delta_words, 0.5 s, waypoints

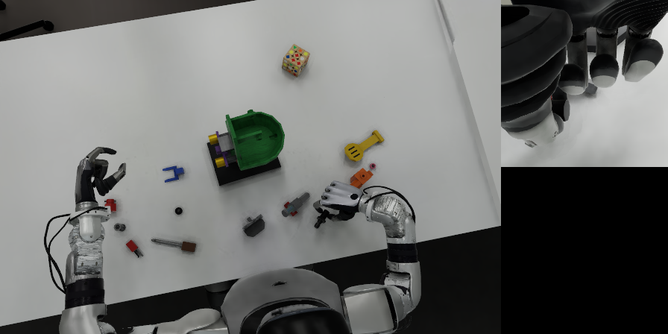R 189 826 81, -22 92 -34, 82 -2 -58, 14, tips -7 -84 130, -8 -112 130, 2 -77 89, 16 -82 84, 33 -86 75. L -279 659 178, 65 42 63, -63 -17 76, 26, tips -6 77 134, -7 116 132, 3 80 84, 18 83 80, 32 84 73. Camera 864, 0 97 24, 100 0 0

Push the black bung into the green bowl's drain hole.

R left 3 up 13 tipleft 1 close 14t500500500r500500500 L down 1 tipaway 0 open 5t500500500i500500500
